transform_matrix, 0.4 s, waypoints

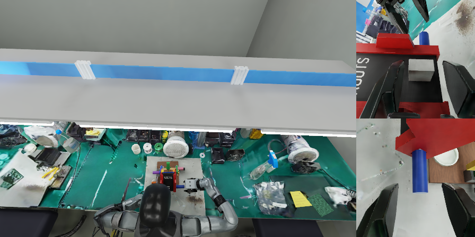R 216 -114 111, 4 72 -69, 99 9 15, 44. L 174 -7 119, 40 -87 -28, -63 -4 -78, 41. Camera -48 -66 1090, 64 3 -76, 7 -100 2
right matrix: -0.167 0.985 0.036 0.216 0.687 0.090 0.721 -0.114 0.707 0.145 -0.692 0.111; gripper: 0.044
left matrix: -0.668 -0.627 0.401 0.174 -0.485 -0.043 -0.874 -0.007 0.565 -0.778 -0.276 0.119; gripper: 0.041

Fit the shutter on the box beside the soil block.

right matrix: -0.166 0.985 0.035 0.216 0.687 0.090 0.721 -0.114 0.708 0.144 -0.692 0.111; gripper: 0.043
left matrix: -0.678 -0.610 0.410 0.176 -0.478 -0.058 -0.876 -0.007 0.558 -0.790 -0.252 0.123; gripper: 0.042
